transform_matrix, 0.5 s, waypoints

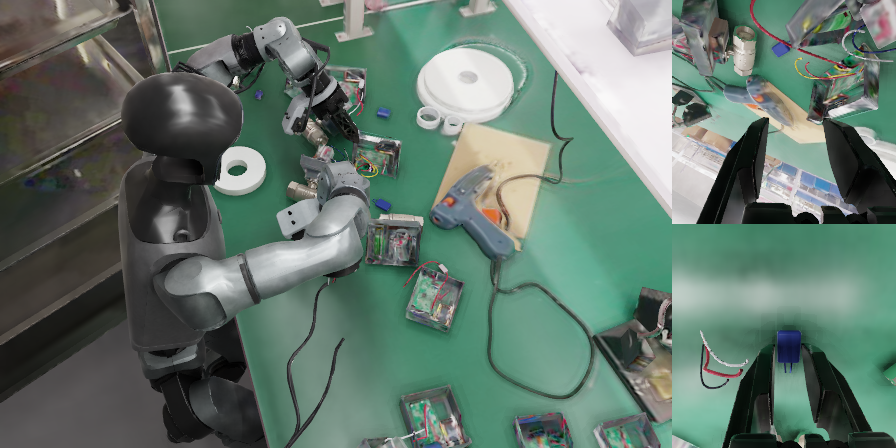R 220 33 29, -18 -2 -98, -3 100 -2, 19. L 315 183 137, 46 -34 -82, 4 93 -36, 40. Camera 74 -572 972, 15 56 -82, 96 -27 0
right matrix: -0.984 -0.031 -0.176 0.220 -0.027 0.999 -0.021 0.033 0.177 -0.015 -0.984 0.029; gripper: 0.019
left matrix: -0.886 0.045 0.462 0.315 -0.132 0.931 -0.342 0.183 -0.445 -0.364 -0.818 0.137; gripper: 0.040

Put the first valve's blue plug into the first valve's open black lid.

right matrix: -0.982 0.138 -0.126 0.252 0.140 0.990 -0.007 0.010 0.124 -0.024 -0.992 0.105; gripper: 0.000
left matrix: -0.885 0.045 0.463 0.315 -0.132 0.930 -0.343 0.183 -0.446 -0.365 -0.817 0.137
